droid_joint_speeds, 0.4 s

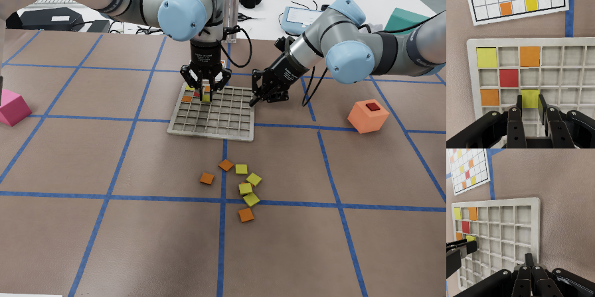R joints 91 -54 102 -143 -57 7, 624 -79 20, 4 54 -84, -6 -84 -54, 0. L joints -106 -130 -84 -55 91 -12, 635 54 25, 0 0 -100, -8 -100 0, 24. Camera 14 7 500, 67 -1 -75, 3 -100 3

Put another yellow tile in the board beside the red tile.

[0.00, 0.00, 0.00, 0.00, 0.00, 0.00, 1.00, 0.00, -0.01, 0.01, 0.00, 0.00, 0.00, 1.00]
